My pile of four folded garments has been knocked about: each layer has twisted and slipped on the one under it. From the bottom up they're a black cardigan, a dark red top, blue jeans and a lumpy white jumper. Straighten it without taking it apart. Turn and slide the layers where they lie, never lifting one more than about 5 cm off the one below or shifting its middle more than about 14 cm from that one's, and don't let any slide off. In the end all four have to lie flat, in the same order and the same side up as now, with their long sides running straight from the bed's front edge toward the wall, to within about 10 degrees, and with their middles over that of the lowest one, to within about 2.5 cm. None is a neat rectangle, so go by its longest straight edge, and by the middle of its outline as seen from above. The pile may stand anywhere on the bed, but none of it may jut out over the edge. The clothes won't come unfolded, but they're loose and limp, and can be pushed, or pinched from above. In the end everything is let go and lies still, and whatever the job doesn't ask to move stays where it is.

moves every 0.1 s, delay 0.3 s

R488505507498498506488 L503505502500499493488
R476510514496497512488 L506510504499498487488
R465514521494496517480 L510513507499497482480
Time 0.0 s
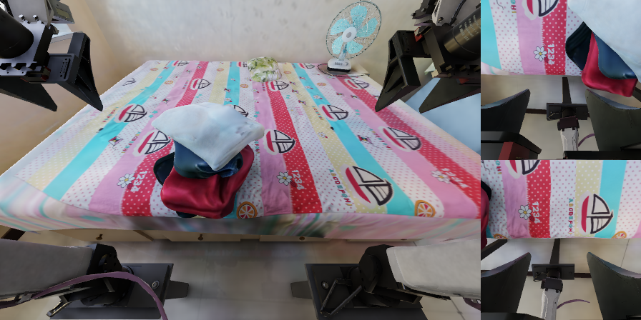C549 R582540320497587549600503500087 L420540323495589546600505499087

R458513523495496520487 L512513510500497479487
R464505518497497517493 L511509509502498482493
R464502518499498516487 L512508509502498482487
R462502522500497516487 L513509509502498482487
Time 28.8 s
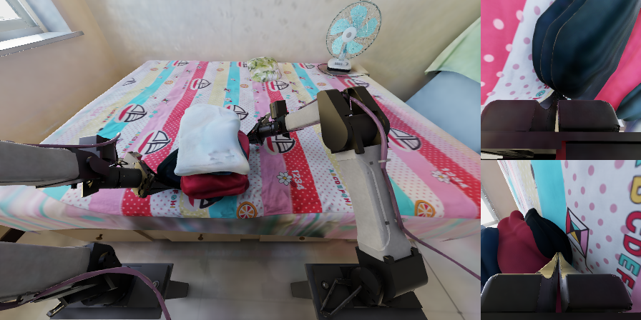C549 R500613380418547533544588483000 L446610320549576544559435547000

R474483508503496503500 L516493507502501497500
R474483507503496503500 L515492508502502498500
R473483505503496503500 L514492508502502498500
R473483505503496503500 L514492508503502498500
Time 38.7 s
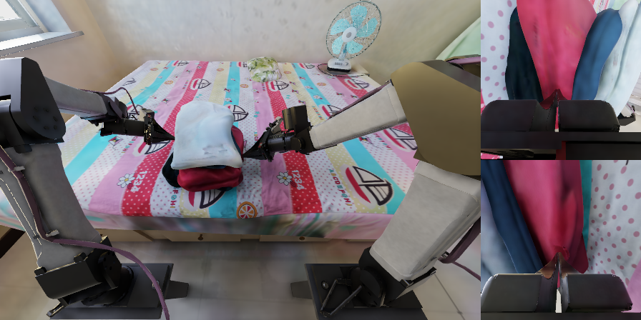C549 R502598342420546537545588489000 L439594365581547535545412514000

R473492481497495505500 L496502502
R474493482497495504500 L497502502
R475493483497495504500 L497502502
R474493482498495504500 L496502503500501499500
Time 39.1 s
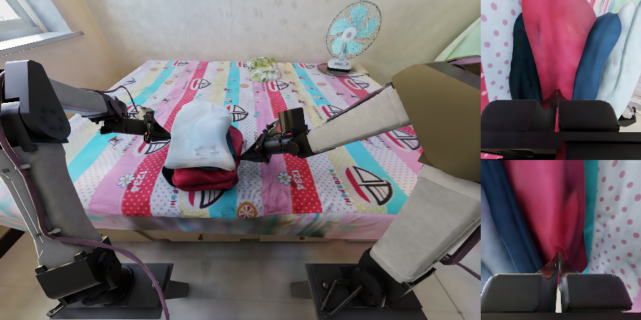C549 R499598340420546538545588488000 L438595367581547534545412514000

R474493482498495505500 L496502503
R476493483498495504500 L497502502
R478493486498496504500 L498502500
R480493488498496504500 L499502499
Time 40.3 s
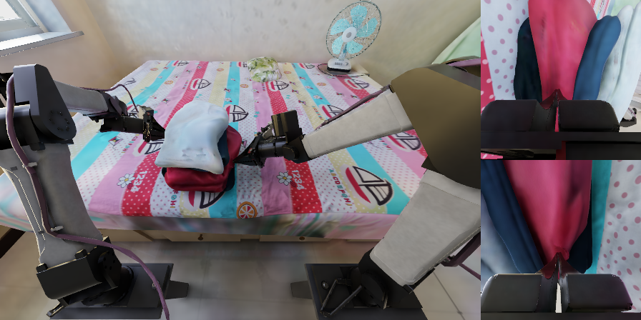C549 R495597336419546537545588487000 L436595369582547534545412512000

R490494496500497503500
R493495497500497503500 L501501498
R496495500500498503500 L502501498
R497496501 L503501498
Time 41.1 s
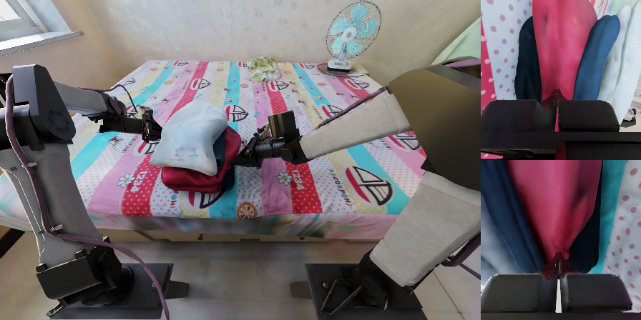C549 R492596333417544533543589487000 L435595369582547534545412512000

R500499504 L503500499
R500499504 L502500500
R500499504 L502499500
R500498504 L502499500
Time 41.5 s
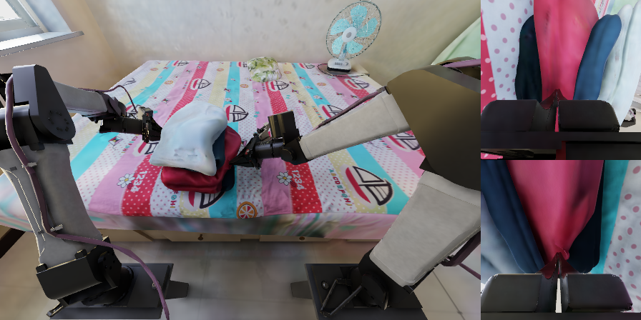C549 R492596333416544533542590487000 L436595368582547534545412513000

R500498504 L502499500
R505498504 L497499500
R510498504 L493499501
R518497503 L485498502
R525496502 L476496505
R530486502503505498500 L472486499505497503500
R534478502505509496500 L469475493510493505500
R538474500505513495517 L464463485511489506517
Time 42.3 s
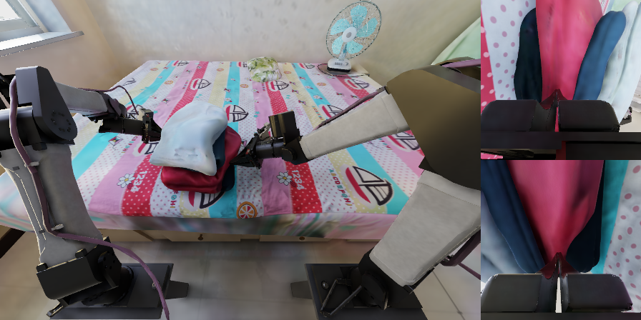C549 R493595333415542531540591487000 L436596366584546529543411518000

R542478501504515493517 L461450480512487507517
R545482503502517492531 L461442478512486508531
R547482506502518491519 L462444476511486508518
R548481506502519491528 L462447474509486507528
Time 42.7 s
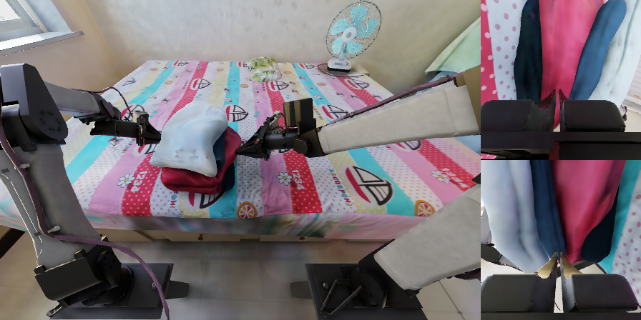C549 R499580334416537539537593491017 L431590360582545535542411518017

R547479507503519491518 L463450472508486507518
R546477509504519492527 L464452471508486507527
R545474511505519492518 L466453471509486507518
R542475512505519492528 L468456474509487508528
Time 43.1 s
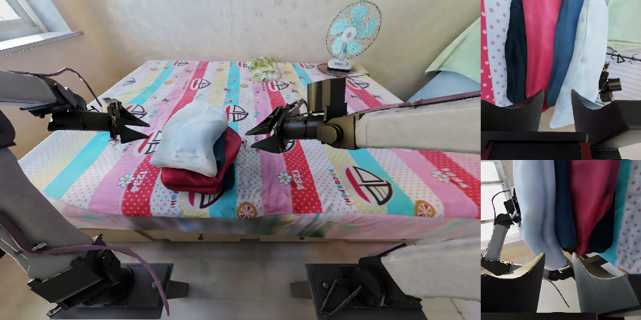C549 R510569334423538551537592488052 L423574352576545548542411516052

R540477511505519492518 L470459475509487508518
R532491510503516492510 L476472483507491508510
R525503509501512493500 L482483490505494507500
R519512507498509493500 L486492496504496506500
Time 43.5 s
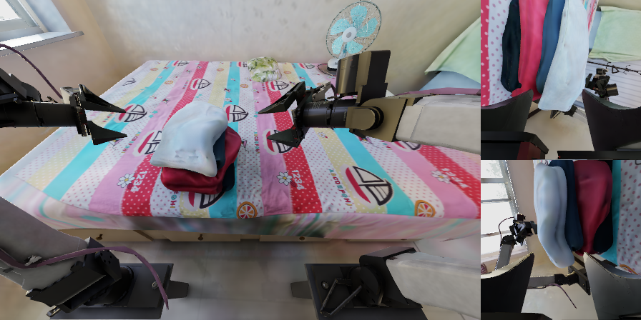C549 R519556336431536562537592488086 L417561344568543559542411517087

R518515506497508494500 L485493497503496506500
R517514506498508494500 L485494497503496506500
R517513506498508494500 L485493497503496506500
R514512504499506494500 L488494498503497506500
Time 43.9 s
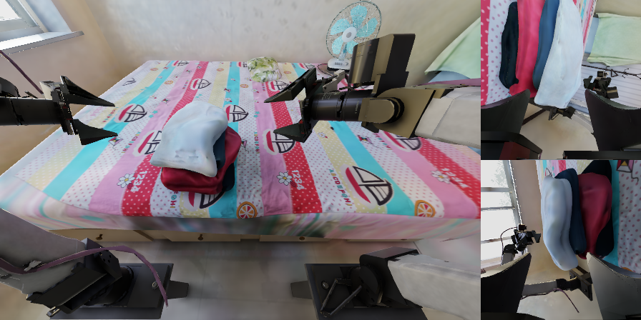C549 R521554337433535566538592489087 L416558342567543561542411517087

R509509502500504496500 L492494499503498505500
R505506500501502497500 L495496500502499505500
R502506498 L496498501501499504500
R501506498 L496499502
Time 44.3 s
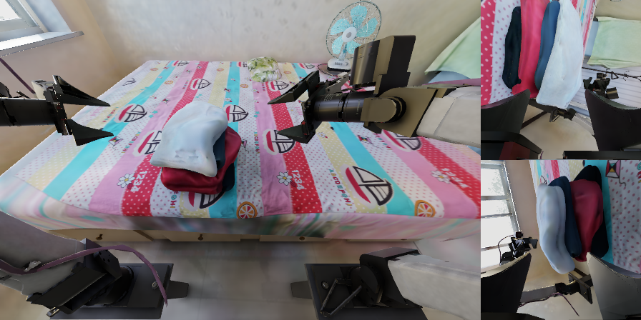C549 R524556338439539569540590485087 L413557341565543563543411516087

R500507498 L497499502
R500505498 L498499502
R500503499
hold
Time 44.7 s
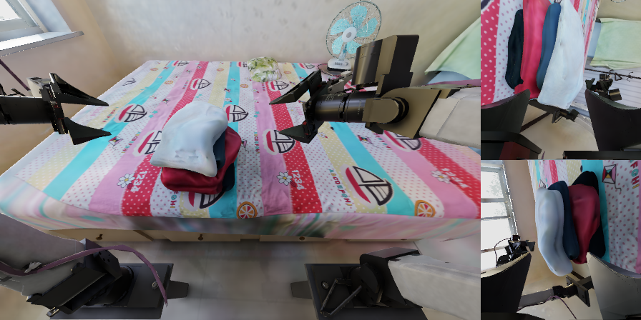C549 R525556338440539570542590485087 L412557341563544564546412516087

hold
hold
R487506505498495501479 L507504504498503498479
R475511510496490502479 L513509508496506497479
R465516516494487502466 L519515512495508497466
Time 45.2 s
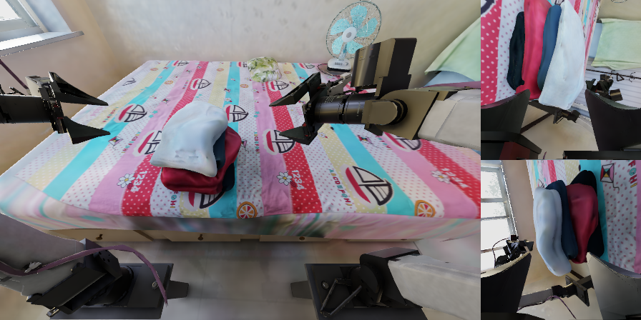C549 R525557338441540570542590485087 L412557341562544564546413515087

R457512517495484503478 L523523515492510495477
R463500514499487503487 L520523512492508495487
R463499513500487504477 L519522513493508496478
R460501515500487504478 L521521513493508496478
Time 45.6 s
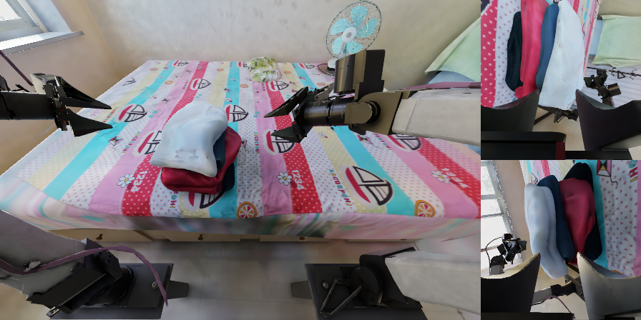C549 R519565342436545562543588481045 L415558344566545560547413514044

R462503514499487504488 L521520512493508496488
R463506513498487503478 L520522512493507496477
R465503512499488504478 L518521511493507496478
R466501512499488504491 L517519511493507496492
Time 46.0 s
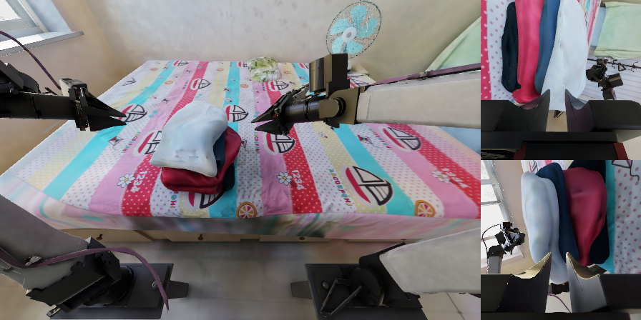C549 R509568347428545553543589483023 L421562347571546553546412513022

R471501508499490503500 L515518509493506497500
R475499507500490503500 L514516506494505497500
R478499505500491503500 L513515504494505497500
R480500504499491503500 L513515504494505497500
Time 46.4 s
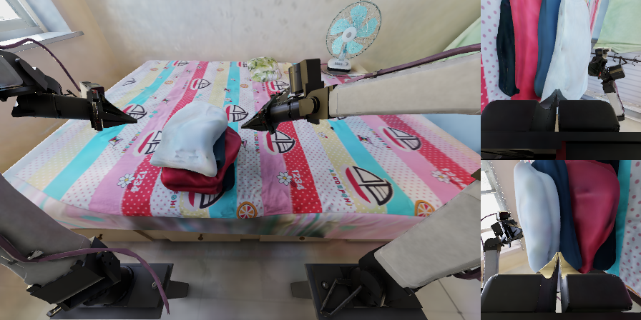C549 R501571351423545546543589484000 L424565351575546548546412513000

R481501502498492502500 L512515504494505497500
R482500502499492502500 L511515503494505497500
R482500502499493502500 L511515503495504497500
R482500502499493502500 L511515503495504497500
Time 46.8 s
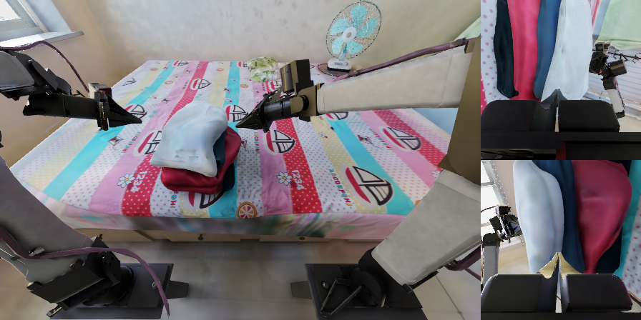C549 R497573353421545541543589485000 L426566352576547545546412514000

R483501502499493502500 L512514502495504497500
R486500501500494502500 L510514501495504497500
R488499500500495502500 L508512500495503497500
R489498499500496502500 L507511501496503498500
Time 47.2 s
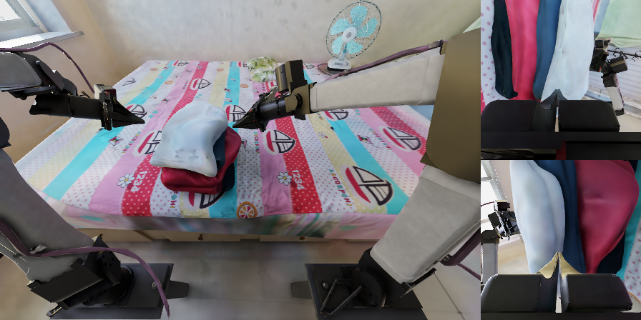C549 R495573354419545537543589486000 L428567353577547543545412514000

R490497500500496502500 L507511500496503498500
R490498500500496502500 L507512500496503498500
R490498500500496502500 L506510500497502498500
R492499499500497501500 L504506500
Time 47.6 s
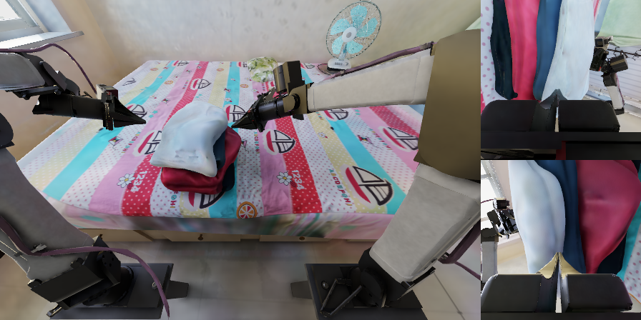C549 R494574354418545537543589486000 L428568353578547541545412514000

R495499499 L502502499
R498498500 L502502498
L501502499
L501502499
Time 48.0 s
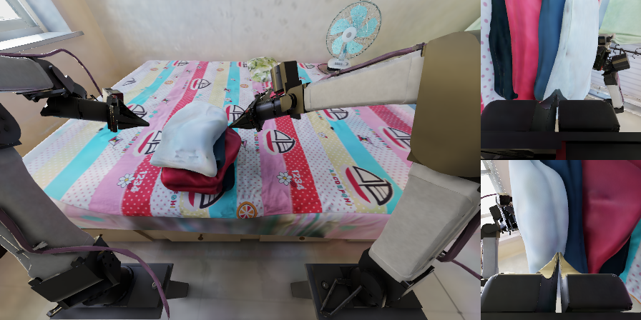C549 R492573353417544534542590487000 L429570353579547539545412515000

L501501499
L501501499
L501502499
L501502499
L501501499
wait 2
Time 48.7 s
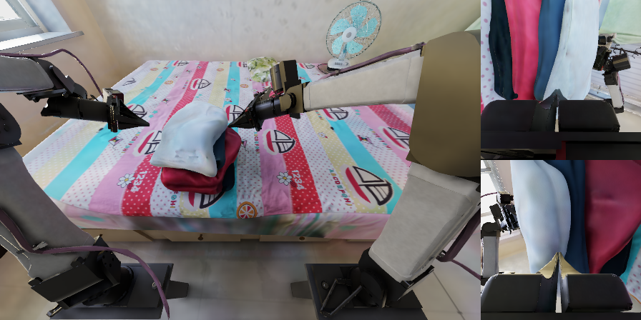C549 R492573354416543534542590488000 L430570353579547539544412516000

hold
R491500503 L514502497
R481499506 L529505495
R477499504 L533498493
R479499503 L528484494
R488499505498503500500 L515480498
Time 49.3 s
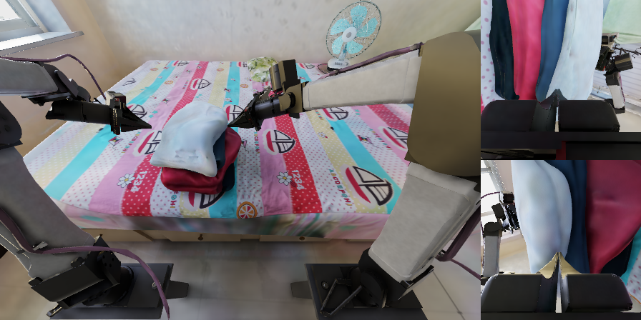C549 R489572354416543533542590489000 L433576353580547537544412516000

R493499509498504500500 L508484499
R495500508498503500500 L505487500
R496500508498503500500 L506487501
R497500510498503500500 L507487502
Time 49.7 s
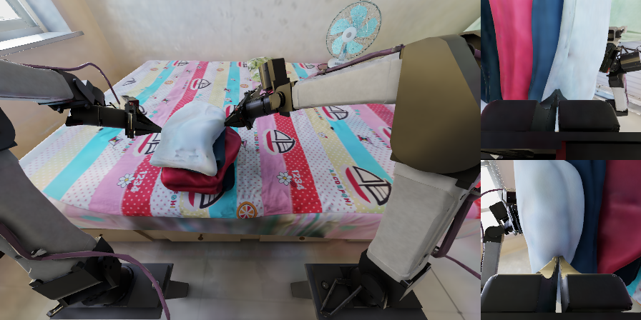C549 R484572354415543532542590490000 L440575352580547537544412517000

R498500512498503500500 L508487503
R498501513499503500500 L509487503
R499500513 L510487503
R499500513 L510487504
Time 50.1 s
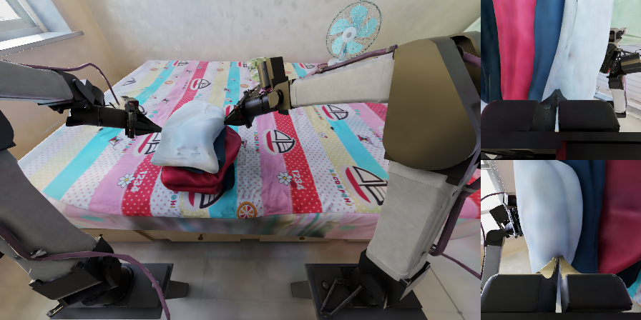C549 R484572357416544532542590489000 L440575352579547538544412519000

R499500513 L511487504
R499500510 L510487503
R498500505 L509487503
R498500502 L508487502503501500500
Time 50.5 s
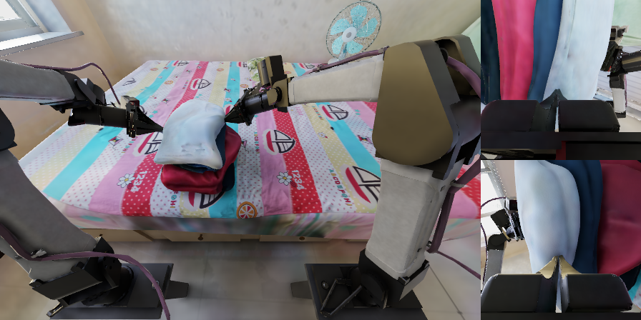C549 R484572361416544533542590488000 L440575353579548538544412519000

R498500501 L507487502503501500500
R505501503 L499487502503501500500
R513502504 L492488502503501500500
R520500504 L483486504504501501500
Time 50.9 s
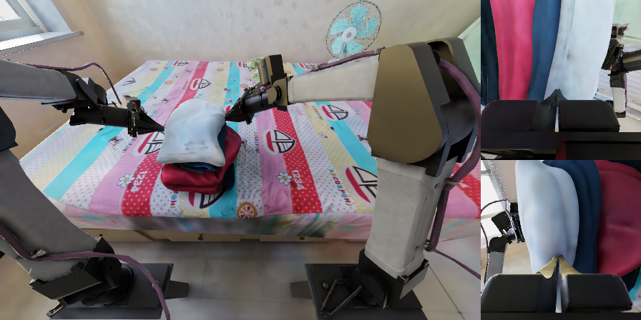C549 R484572362417544534542590488000 L441575354579548538544412520000

R525499501 L475488506505501501500
R534494492501505500500 L469486502508497502500
R538489482504509499500 L465484498511493503500
R529484482504508499500 L472486497509494503500
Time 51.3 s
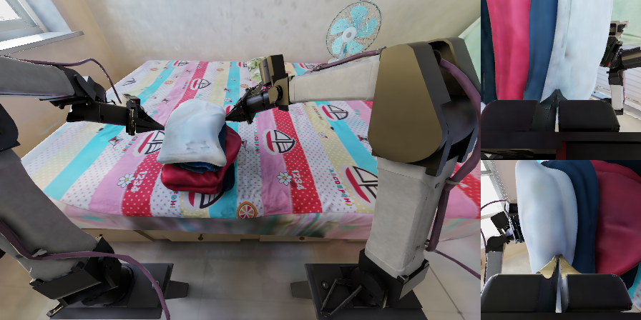C549 R487573363417544533542590487000 L440573353581548534543412521000

R529474484507509500522 L475482492508494504522
R534476483507512499522 L475479489509493504522
R536483482504513498516 L474479487508492504516
R538482482504514498522 L472478486508492503522
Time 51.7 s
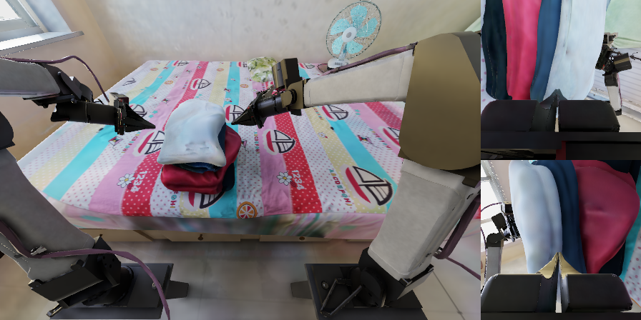C549 R495571357418543538542590488006 L433571353578547541543412519006

R539482481505514499522 L472478485507492503522
R539484480504514499513 L473480485507493503512
R538483481505514499523 L473480485507493504522
R536486482504514499522 L475481486508493504522
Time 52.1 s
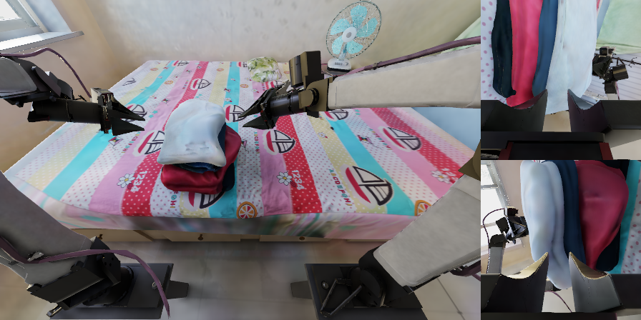C549 R505567350423543548543590487043 L426567350574547549544412518043

R533489483503513499512 L477482487508493504513
R528493487502511499500 L481483488507494504500
R524497488501511499522 L484485489506495503522
R522500489500510499522 L486487490505495503522
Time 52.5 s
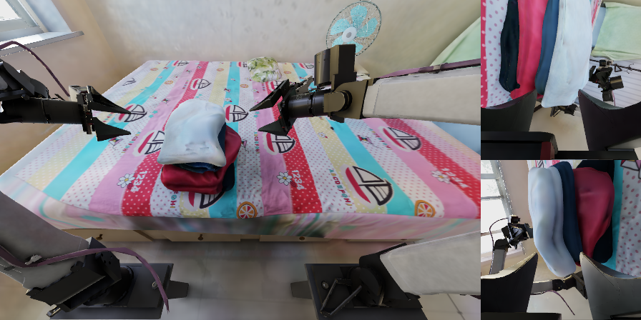C549 R514561345429540558542590488065 L419563346570546555544412518065

R520500490500510499513 L487488491504495503512
R519499492500509499500 L488488491504496503500
R517500492500508499500 L488489491504496502500
R517501493499508500500 L488489492504496502500
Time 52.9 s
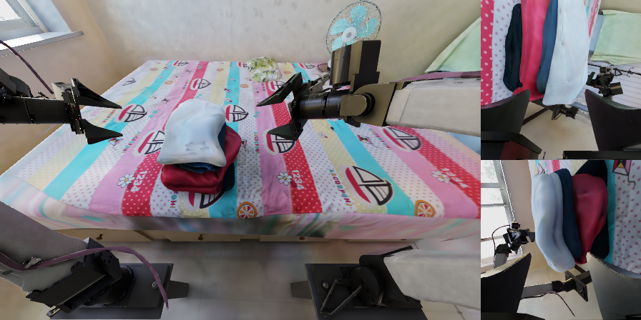C549 R518559342433540563542590488087 L416561345567545559544412517087

R516502493499508500500 L489489492504496503500
R516502492499508500500 L489488492504496503500
R514503493499507500500 L491489492504497503500
R512503495499506500500 L492491493503497502500
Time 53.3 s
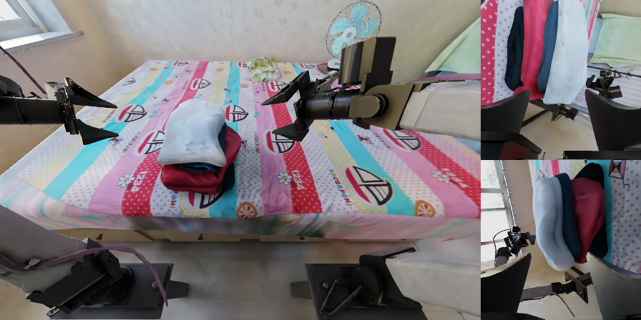C549 R521557340436539566542590488087 L414560344566545561544412517087

R510505497499505500500 L493492494503497502500
R510505497499505500500 L493492494503498502500
R510505497499505500500 L493491495503498502500
R509505497499505500500 L493491495504498503500
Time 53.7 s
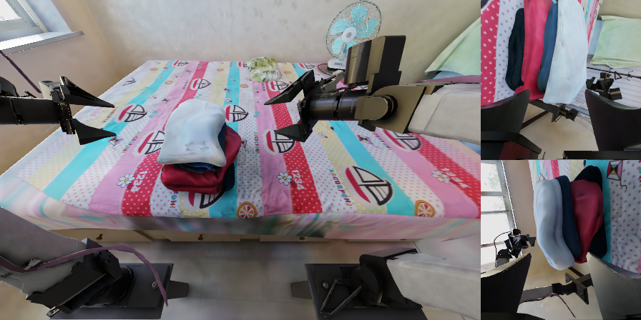C549 R522557339437539567542590488087 L413560343565545561544412517087

R507502498499504500500 L495492497504498503500
R504501499 L497494498503499502500
R502500500 L498498499
L498502500
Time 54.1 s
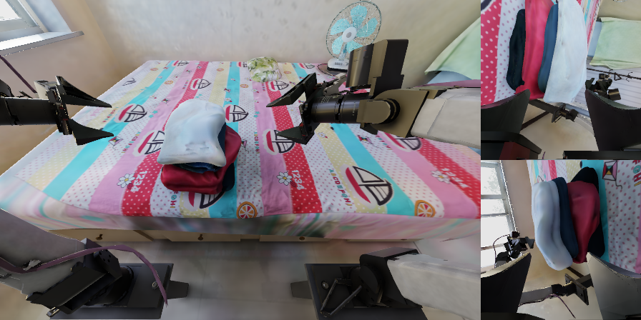C549 R524558339439540569542590485087 L412558342563544563545412516087

L499503501
L500503501
L500503501
L500502501
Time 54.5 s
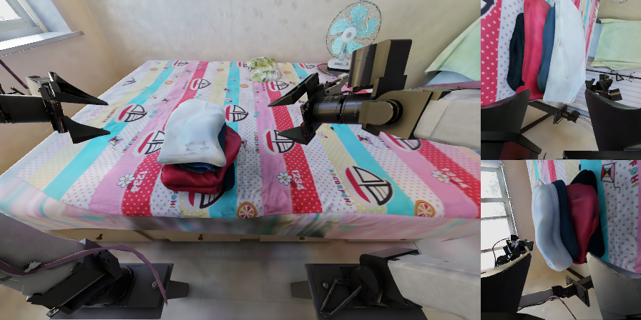C549 R524558339440540570542590485087 L412557342563544564546413515087

L500502500
hold
hold
hold
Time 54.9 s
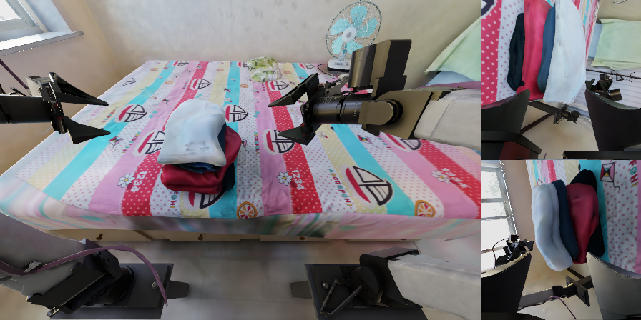C549 R524558339440540570542590484087 L412557342563544564546413515087

hold
hold
hold
hold
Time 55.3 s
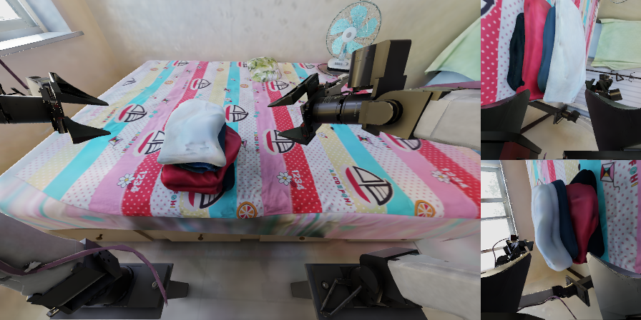C549 R524558339440540570542590484087 L412557342563544564546413515087

hold
hold
hold
hold
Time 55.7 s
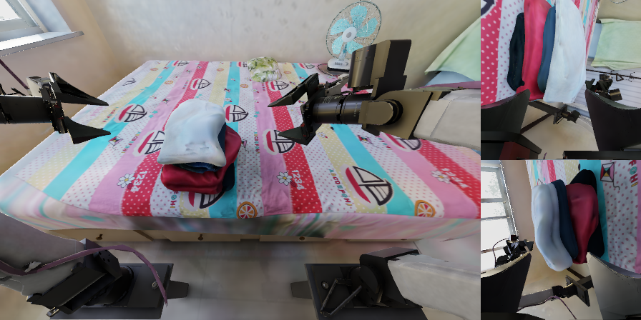C549 R524558339440540570542590484087 L412557342563544564546413515087

done
